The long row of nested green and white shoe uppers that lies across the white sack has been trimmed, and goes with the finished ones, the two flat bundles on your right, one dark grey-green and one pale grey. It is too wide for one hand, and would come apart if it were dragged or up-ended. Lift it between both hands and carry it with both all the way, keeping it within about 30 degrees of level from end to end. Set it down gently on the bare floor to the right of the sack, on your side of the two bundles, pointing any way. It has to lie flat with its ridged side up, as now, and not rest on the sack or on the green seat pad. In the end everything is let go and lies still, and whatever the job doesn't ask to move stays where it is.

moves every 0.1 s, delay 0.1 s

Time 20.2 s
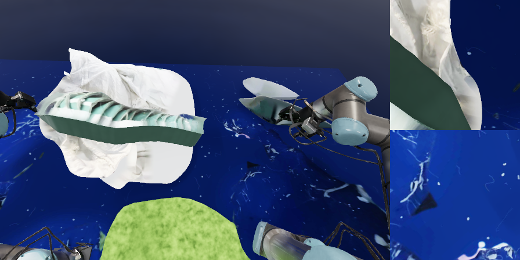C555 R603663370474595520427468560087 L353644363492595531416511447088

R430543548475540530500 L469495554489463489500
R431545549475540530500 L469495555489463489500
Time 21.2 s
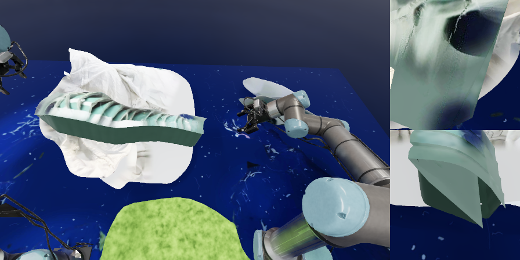C555 R562693398433573514513493599087 L334640395500600504478504402088

R470531520489517513500 L486499524495483495500
R480521513493511509500 L491500516497489497500
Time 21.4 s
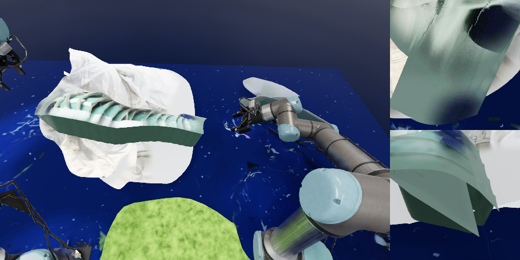C555 R557698401429568517524501597087 L331640399503600502488502401088

R488513507496506505500 L494500510498493498500
R493507504498503503500 L497500505499496499500
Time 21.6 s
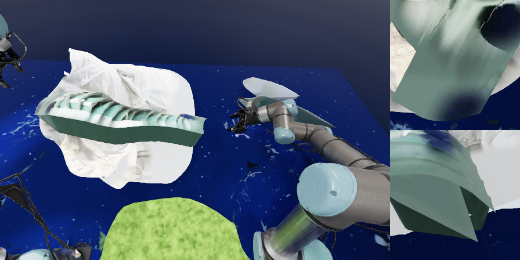C555 R555701403427566518529505596087 L330640401505600500493501400088

R497504502 L498500503
R498502501
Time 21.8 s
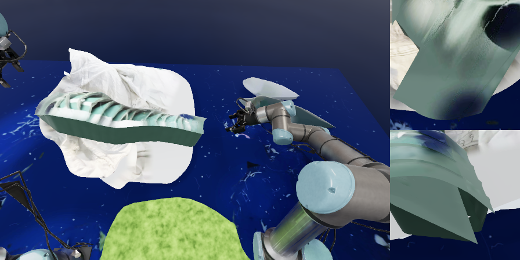C555 R554702404427565519530507595087 L330640402505600500495500400088

hold
hold
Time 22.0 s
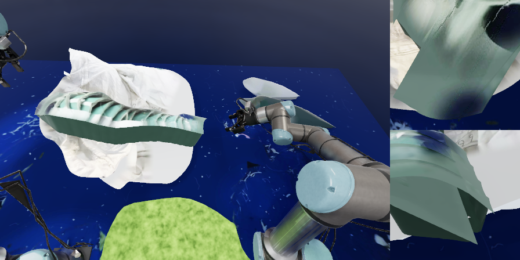C555 R554702404427565519531507595087 L330640402505600500496500400088

hold
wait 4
R495505500 L499508498
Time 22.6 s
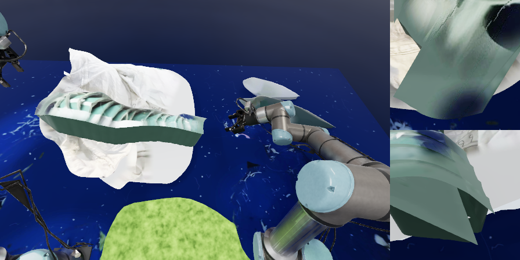C555 R553702404426565519531507595087 L329640402505600500496500400088

R490510501 L498516497
R482517501 L496529494
R475523502 L495537491
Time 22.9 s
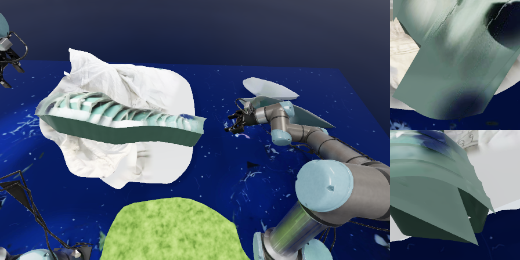C555 R552703404426565519531507595087 L329642402505600499496500400088

R467530503 L493550489
R460536503499500501500 L492559487500500501500
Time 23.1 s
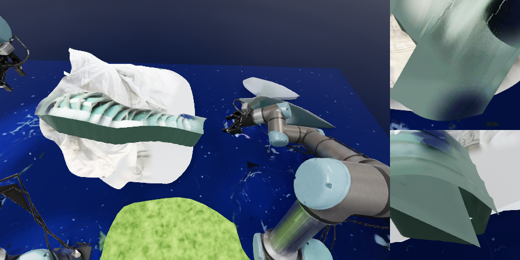C555 R549706404426565519530507595087 L329646401505600499496500400088

R455539504 L495567485
R451541504 L498572485
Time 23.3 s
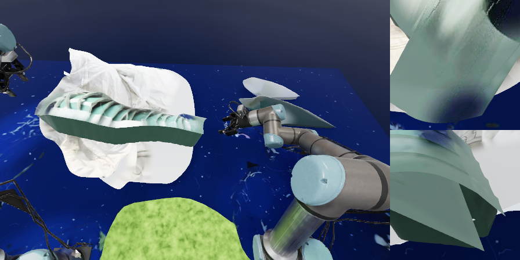C555 R545710404426565519530508595087 L328653400505600499496500400088

R452538504 L505568486
R453534504 L511563487
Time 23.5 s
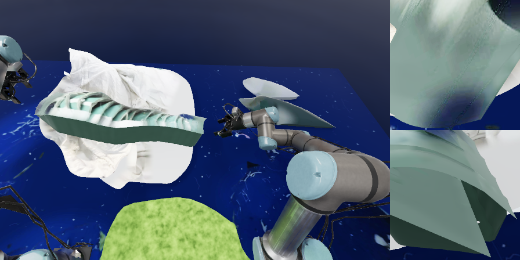C555 R539715405426564518530508595087 L327662399505600499496499400088

R459526504 L517552490
R463520503 L521542492
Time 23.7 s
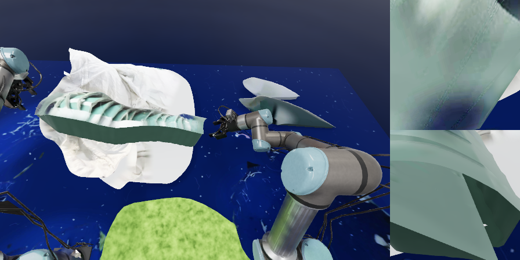C555 R533719405426564518530509595087 L328670397505600499497499400088

R471513503 L520530495
R478508502 L518521496
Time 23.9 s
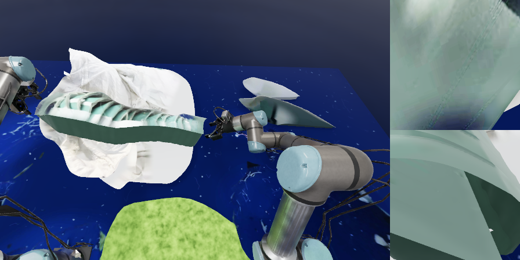C555 R529722405426564518530509595087 L331675396505600499497499400088

R486504502 L512512497
R492502502 L508507498
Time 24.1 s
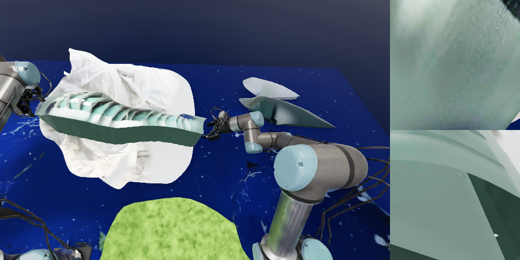C555 R526723405426564518530509595087 L333678396505600499496499400088

R496501502 L505503499
R498500501 L503501499
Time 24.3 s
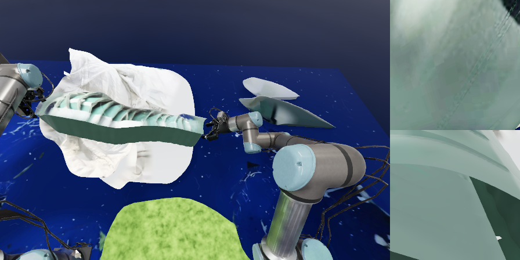C555 R524724405426564518530509595087 L334679396505600499497499400088

hold
hold
